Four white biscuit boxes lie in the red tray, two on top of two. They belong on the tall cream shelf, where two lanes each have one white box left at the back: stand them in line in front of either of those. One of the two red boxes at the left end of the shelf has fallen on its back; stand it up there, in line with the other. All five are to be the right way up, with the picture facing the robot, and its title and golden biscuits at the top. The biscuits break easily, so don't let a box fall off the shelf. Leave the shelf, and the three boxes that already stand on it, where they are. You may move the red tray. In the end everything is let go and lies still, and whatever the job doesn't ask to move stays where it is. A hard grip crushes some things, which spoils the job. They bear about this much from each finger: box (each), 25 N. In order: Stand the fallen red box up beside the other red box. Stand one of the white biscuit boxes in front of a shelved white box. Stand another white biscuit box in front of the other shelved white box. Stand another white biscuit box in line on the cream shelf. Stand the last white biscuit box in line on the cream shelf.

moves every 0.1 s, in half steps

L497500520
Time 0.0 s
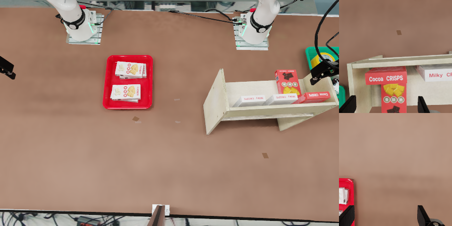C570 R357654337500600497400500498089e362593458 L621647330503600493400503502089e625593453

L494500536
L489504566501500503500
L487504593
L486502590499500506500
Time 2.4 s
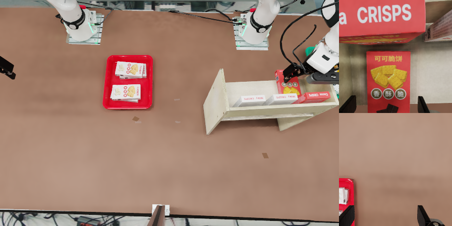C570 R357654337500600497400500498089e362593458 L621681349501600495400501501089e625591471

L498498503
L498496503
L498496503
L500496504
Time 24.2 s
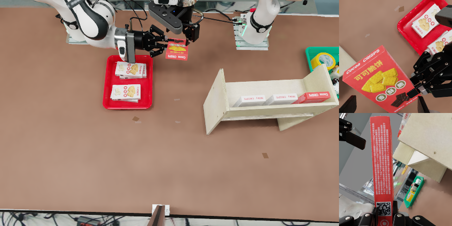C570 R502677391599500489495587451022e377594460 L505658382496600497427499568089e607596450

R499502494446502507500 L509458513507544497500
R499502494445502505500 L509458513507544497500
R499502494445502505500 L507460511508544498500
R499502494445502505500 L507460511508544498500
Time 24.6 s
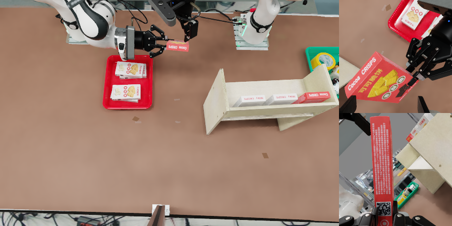C570 R502677391599500489492570429022e377594460 L506653384497600499445499584089e606596450

R499502494446502507500 L505462510508544498500
R499502494446502507500 L504462509508544498500
R499502494446502507500 L502462508508544498500
R497502493446504507500 L502464508508546498500
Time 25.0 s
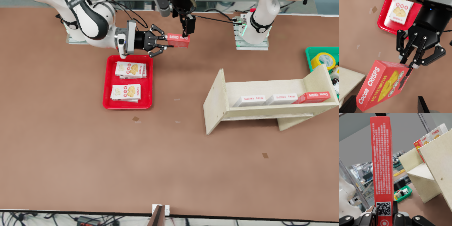C570 R503677392599499489491548413022e377594460 L506648386498600501467498594089e606597449

R497502493446504507500 L503464507508546498500
R497502493447504505500 L504464505508544498500
R497502493449502506500 L503464502508544498500
R497502493456502506500 L504466500507544497500
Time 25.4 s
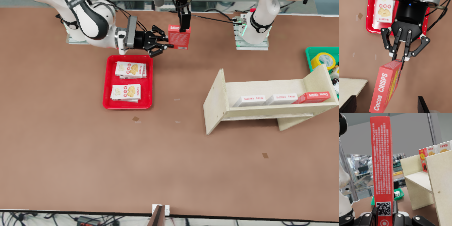C570 R503677392599499489489523403022e377594460 L506644389498600504491495599089e605597448

R497500493465502504500 L506468499507544497500
R497500493477502502500 L505496496505536496500
R497500493487502501500 L505520492502526497500
R497500493493502500500 L506526490500516496500
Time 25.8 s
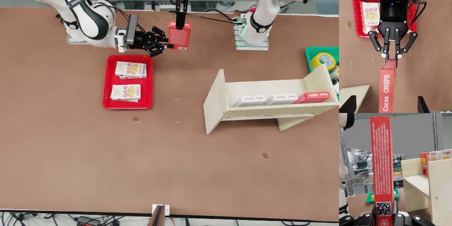C570 R503677391599499489489513401022e377594460 L506643390499600508509493599089e605598446

R497500493 L509532489500508496500
R497500493 L507534488
R497500493 L507534488
R499500494 L506530490
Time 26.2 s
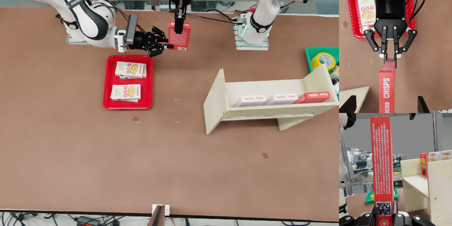C570 R502677391599499488489511401022e377594460 L506648389500600508512492599089e605598446

L508522491
L509518494
L509516494
L510518495
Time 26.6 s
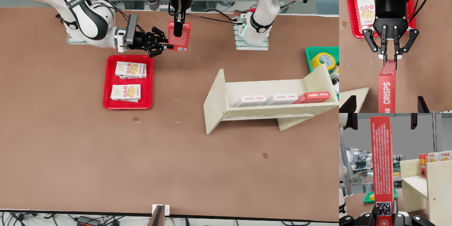C570 R502677391599499488488511401022e377594460 L506651389500600509512491599089e605598446

L510518495
L512512496
L512504496
L514498497
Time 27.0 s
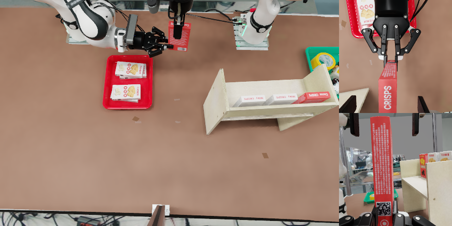C570 R502677391599499488488511401022e377594460 L505653389500600509512491599089e605598445

L512496496
L512496496
L511496497
L511496497
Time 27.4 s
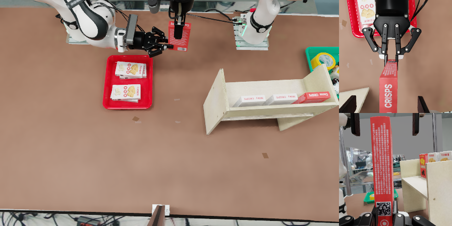C570 R502677391599499488488511401022e377594460 L506653389500600508512492599089e605598446

L508498498
L506500499
hold
hold
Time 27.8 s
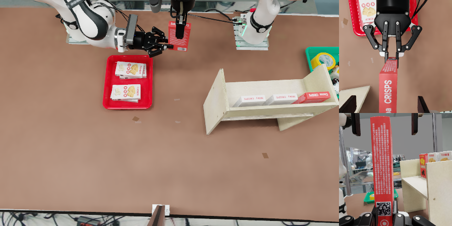C570 R502677391599499488488511401022e377594460 L507653389501600507511493599089e606597447

hold
hold
hold
hold
L498498499500500500460
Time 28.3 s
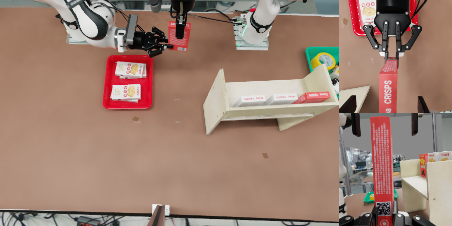C570 R502677391599499488488511401022e377594460 L507653389501600507511493599088e606597447

L498498499500500500460
L498498499500500500460
L498498499500500500460
L498498499500500500466
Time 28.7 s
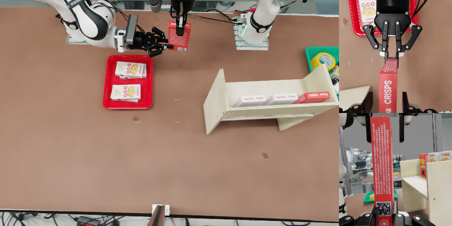C570 R502677391599499488488511401022e377594460 L507653389501600507511493599039e606597447

L498498499500500500475
L498498499500500500490
hold
hold
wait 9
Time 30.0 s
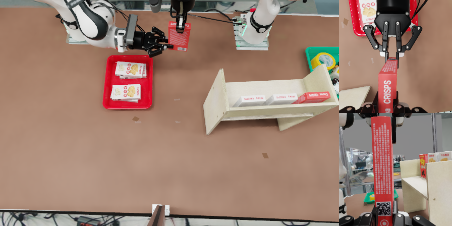C570 R502677391599499488488511401022e377594460 L507652388501600507511493599022e606597447

R500502500499500502540
R500502500499500502540
R500502500499500502540
R500502500499500502540
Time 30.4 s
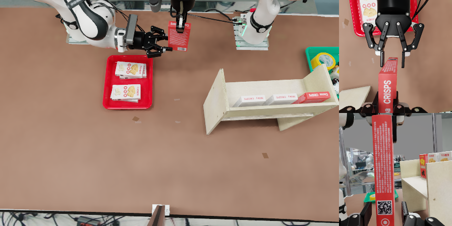C570 R502677391599499488488511401053e377594460 L507652388500600507511493599022e606597447

R500502500499500502540 L501504503
R500502500499500502530 L501504503
R500502500501500503518 L501504503
R500502500502500501506
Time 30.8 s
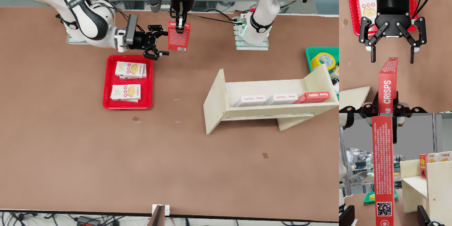C570 R502677391599499488488510401089e377594460 L507652388501600507512493599022e606597447

hold
hold
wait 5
R482500503
R466500505
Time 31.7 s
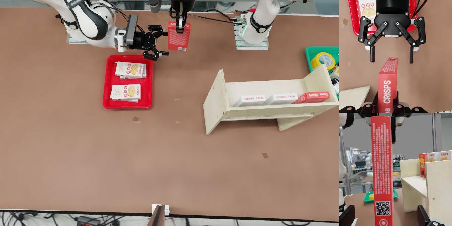C570 R502677391599499488488511401089e377594460 L507653389501600507512493599022e606597447

R435502506501498503500 L521500497
R409502509499498506500 L541500495
R415494511 L541498495
R408492511498498511500 L567500495
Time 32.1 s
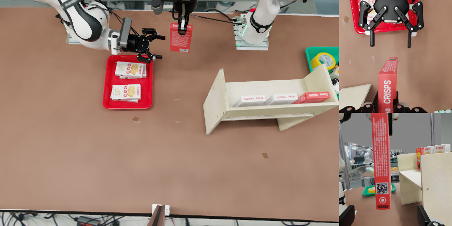C570 R494681389599504487487510401089e375593462 L509652387501600507511493599022e607597448

R407496513498494518500 L587500500
R415498511499494521500 L591502502499498502500
R424500504498496522500 L600504502
R435504502498496525500 L605506502493496503500
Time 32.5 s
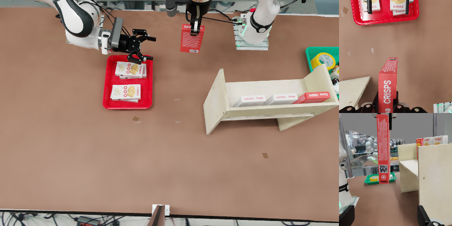C570 R484684388598515490489509401089e371592467 L521652385502600508511492599022e610595455

R442510502498496525500 L609510500493494503500
R455506505500498519500 L583510500492496505500
R458506500500498519500 L584512498494494506500
R459510498498496522500 L584512498494494506500
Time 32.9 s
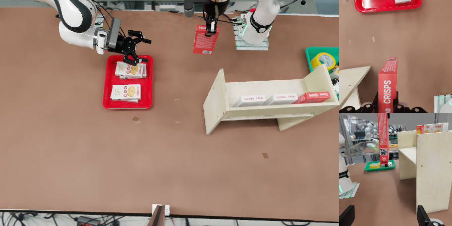C570 R479687388596526492489508401089e369592469 L533652384503600506508493599022e613593466

R457512494498496525500 L595514496494494506500
R467502493498498518500 L576512496495496508500
R469500493497498520500 L578512497495496508500
R468504491498496522500 L582512497493496507500
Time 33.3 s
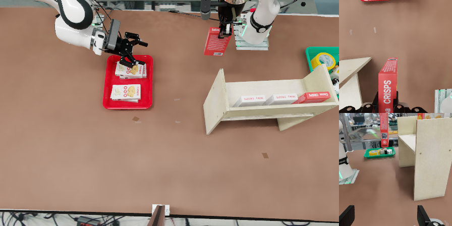C570 R475691386592538493490506401089e368592470 L545653383504600506506494600022e615592473

R466508490498496525500 L593512495493494507500
R473500490498498518500 L573510496493496507500
R473502490498498518500 L577510498495496508500
R470508491498496522500 L579510498492496509500
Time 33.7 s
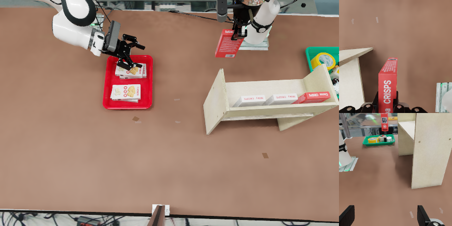C570 R471694384588548494491505401089e368592470 L557653381504600504504496600022e617592479

R466512490499496528500 L590512495492494509500
R475504491499498521500 L572510498494496510500
R476506492500498519500 L577510498494496510500
R475510491499496521500 L578510497492496509500
